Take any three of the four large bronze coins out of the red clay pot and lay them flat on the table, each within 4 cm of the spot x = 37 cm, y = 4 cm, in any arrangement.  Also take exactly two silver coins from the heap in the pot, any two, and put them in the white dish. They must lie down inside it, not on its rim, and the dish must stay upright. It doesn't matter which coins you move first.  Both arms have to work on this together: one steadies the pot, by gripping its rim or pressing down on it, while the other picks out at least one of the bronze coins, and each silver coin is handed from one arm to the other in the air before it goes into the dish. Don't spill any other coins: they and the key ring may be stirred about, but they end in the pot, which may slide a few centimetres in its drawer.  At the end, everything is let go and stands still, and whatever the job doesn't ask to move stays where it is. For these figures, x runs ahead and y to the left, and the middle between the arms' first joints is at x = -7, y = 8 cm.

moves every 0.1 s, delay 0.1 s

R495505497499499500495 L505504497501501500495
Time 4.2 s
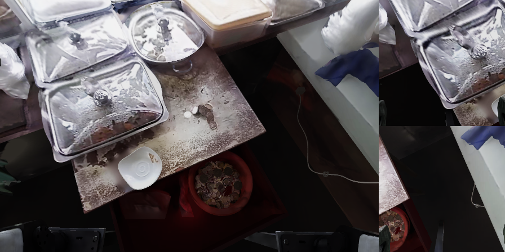C565 R590563306500587549600501498098 L412562309500587549600500500098

R491511494499498500495 L510508494501503500495
R484521489498497499492 L519513489503505499492
R477524485498496499492 L526513485506506499492
R477522483499497499492 L526512484506506499492
R479523484499498498492 L526513484506505499492
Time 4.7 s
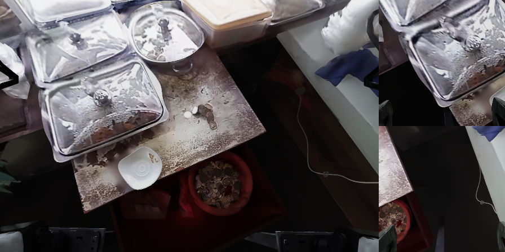C565 R582571302496589545600502505085 L419570304504587549600499492085

R479526484498498498492 L527516485505505498492
R478529483497498498492 L528518483504505498492
R484522487498500498492 L520512488504502498492
R484521487499500498492 L519512488505502498492
R482524486499500498492 L522515488505503498492
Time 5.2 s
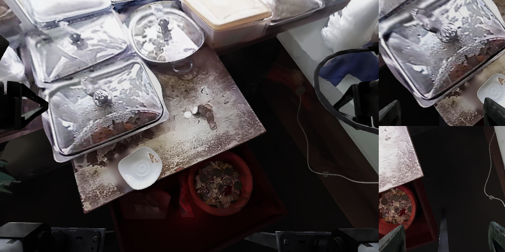C565 R573582296495591541599500512069 L430578299511585551598498482070

R479528483498499498492 L526518484505504498492
R486521488499501499492 L519512489504502498492
R486521488499501499492 L518513489504501498492
R483524487499500498492 L521515489505501498492
R478529484498499498492 L525519485504503498492
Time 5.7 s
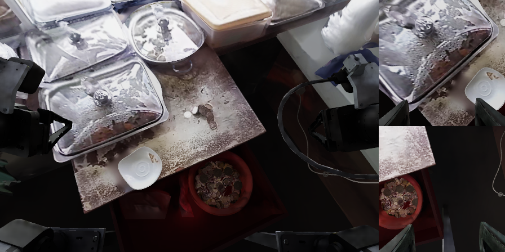C565 R563593290493593536598500519054 L441587292518583553596498471055

R485522488499501498492 L516513490504500498492
R486522489499502498495 L516513491504499498493
R484524488500501499500 L520515490505500498500
R480529485499500499500 L524519487505502497500
R486522488499501499500 L515513491504499497500
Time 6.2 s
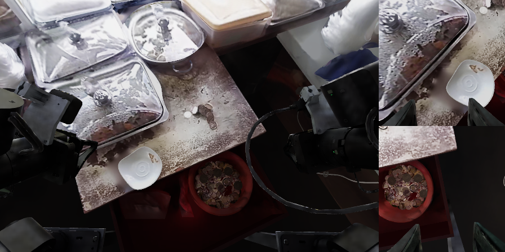C565 R554605284492595531597500525046 L452595286524581554592498461046

R486522489499501498500 L515513492504498497500
R483525489499500498500 L520514491505500497500
R480532485498499498500 L524519488505502497500
R486525489498501498500 L516513492504499498500
R488525490498502498500 L516513492504499497500
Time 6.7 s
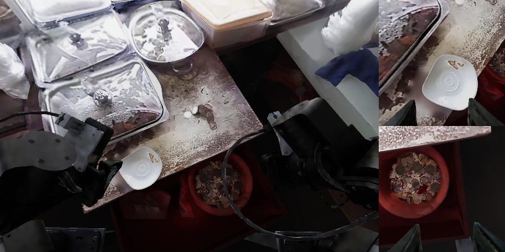C565 R545615278491596527595500531046 L461603279530579554588498453046

R486528491499501498500 L521515492505500496500
R484534488498500497500 L525521488505502497500
R491524491499501497500 L516515493503499499500
R496524495 L516515493503499499500
R496526499501502499500 L521515492505501497500
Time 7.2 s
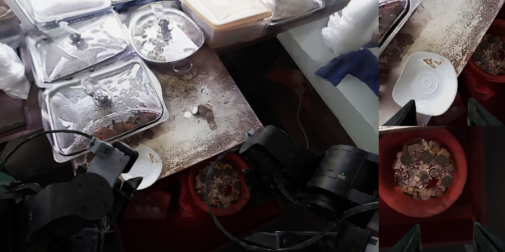C565 R538625275491597524594501533046 L471610274536576555585498447046

R497534497 L526521487505503497500
R501525496500501497500 L515516492504500499500
R503522497 L515515492504500499500
R502523501 L522515491504502496500
R503528501 L527521487504504497500
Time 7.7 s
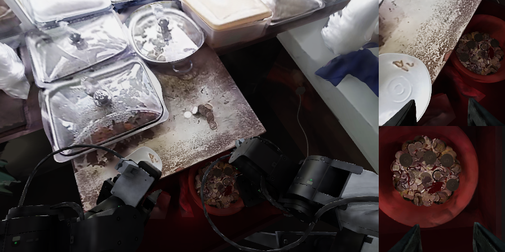C565 R536636275490597524594501533046 L482619269542572554580498440046

R506521499500501497500 L515517492503502499500
R506514499 L515516492504502500500
R503510501 L521516490504503498500
R503512502 L526522486505504498500
R505510501 L515517491504502500500
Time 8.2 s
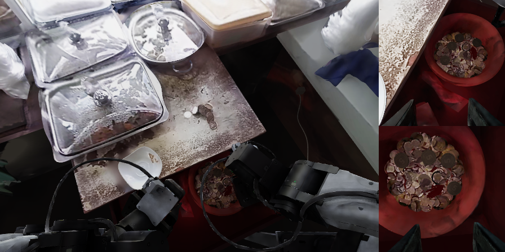C565 R536642275491597524594501533046 L493627263549570553574499433046

R505506500 L514518493504502500500
R504503500 L520519493504503498500
R504502501 L522523490504504499500
R504502501 L516530494504503501500
R504502501 L515529498504503500500
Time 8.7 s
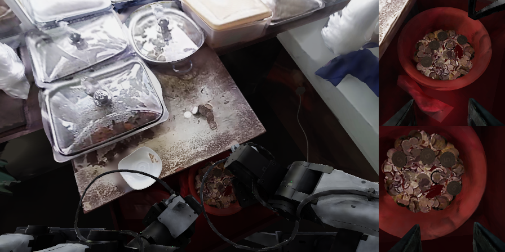C565 R536643275491597523594500533046 L501637258553567552570499429046

R503502500 L511526501503502501500
R503502500 L505523502503501502500
R504502501 L504518503
R504502501 L504515504
R504502501 L503512504
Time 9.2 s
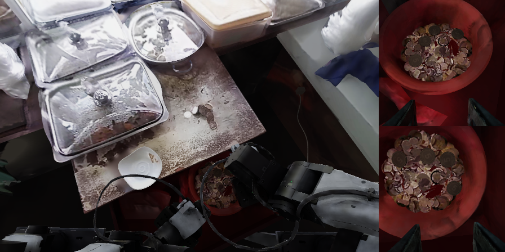C565 R536643275491597523594500533046 L504648258553567552569501427046

R504502501 L503510504
R504502501 L503507505
R503502500 L503506505
R503502500 L504506506
R504502501 L504507506
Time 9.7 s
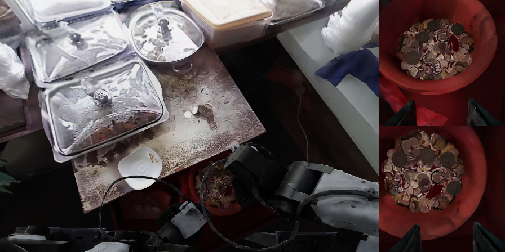C565 R536643275491597523594500533046 L505652258553567552568502427046

R504502501 L504506505
R504502501 L505502504
R504502501 L505499504
R504502501 L506498504
R503502500 L506498504
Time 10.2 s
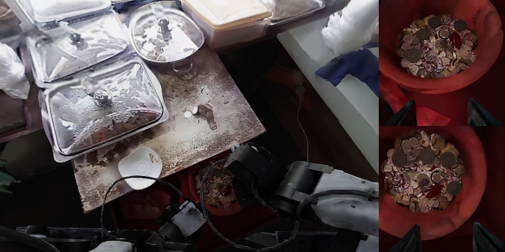C565 R536643275491597523594500533046 L504654259553567552568503427046

R503502500 L506498504
R503502501 L506498503
R503501502 L506497503
R503501502 L506497502
R503501501 L506497502
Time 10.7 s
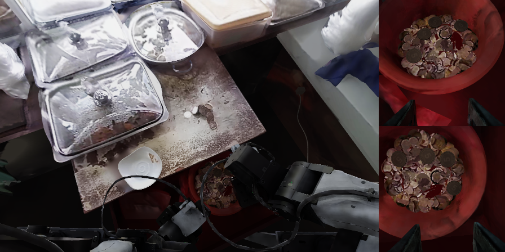C565 R537644274491597523594500533046 L504654259552567552569503427046

R503501501 L506497502
R503501501 L506497502
R503501501 L506497502
R503501501 L506497502
R504501501 L506497502
R504501501 L504498501
R503501502 L502499501
R502500502
R501501501
R501501501
R502501501
R502501501
R502501501
R502500501
R502500502
R502500502
R499503500499500498495 L499500497
R496506498497499498495 L497500495
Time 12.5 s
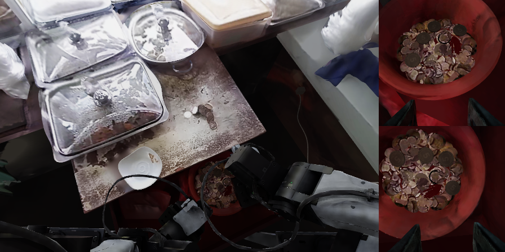C565 R537644274493597523594499533043 L506653260553566552569502427046

R490512495493498496492 L493498490
R480514493489496497492 L489498485
R473518491486496498492 L485497481
R471520488485496498492 L482495482
R476525487487496499492 L484492487
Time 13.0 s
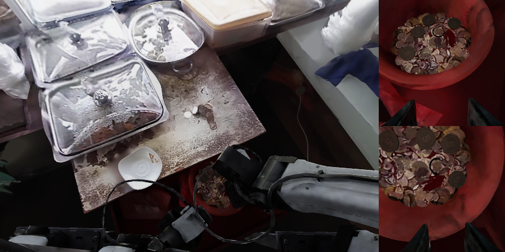C565 R534653271502600508593495537029 L504654255553568551567503426046

R480527488490497500492 L487491492501497498500
R486527491494499502492 L489493496501497498500
R489526494497500503492 L490495498501498498500
R492519495498500503492 L490495500
R498516492497500500493 L491495500
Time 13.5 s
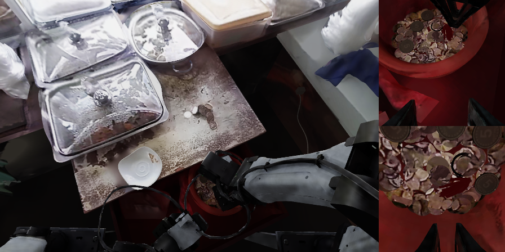C565 R529665269501600502592498540013 L502653253553567552568503427046

R501509490497500500495 L493495499
R501505489 L494494499
R503502486 L494494499
R503501483 L494494499
R504499481 L494494499
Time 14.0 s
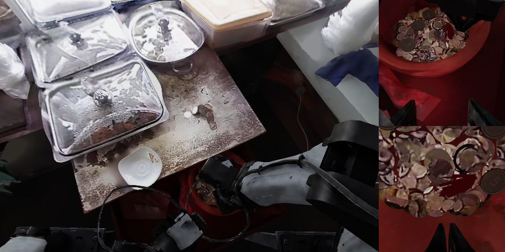C565 R532667266503600500592497540006 L502653253553567552568503427046

R503498480 L494494499
R506498475 L495495500
R508499471496500500500 L496498500
R510500470495500500500 L497499500
R510500470495501500500 L498500500
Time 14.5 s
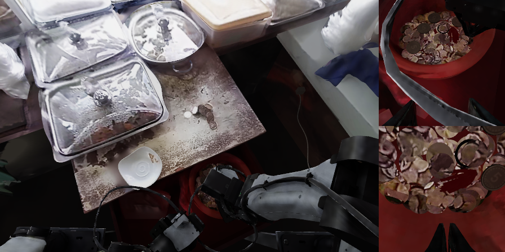C565 R531666262500600506592498540006 L501652252554566553569502427046

R510501473494501499500
R510502475494501499500
R508502480494500499500
R508502482493500499500
R506502485493499499500
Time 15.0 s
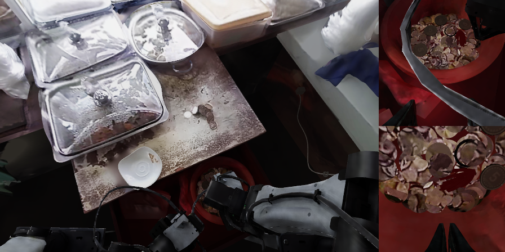C565 R532666259500600507592498539006 L501652253554566553569502427046

R505501488493499499500
R502500495493499499500
R501499501493499499500
R497491506493498499500
R492483512495498500500
R489471515499498502500 L502500501
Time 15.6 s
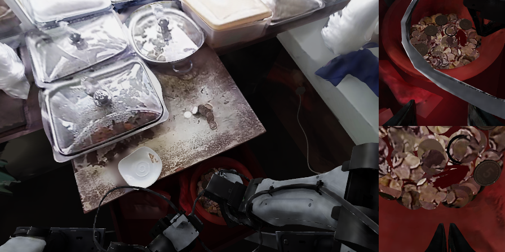C565 R535665260505600500593495538006 L500652252554566553569502427046

R485460517503498506500 L504500502
R484466515504498507500 L504500502
R489470516507499508540 L509500503
R498473514509500506540 L513500504
R503473514510501505518 L516500505
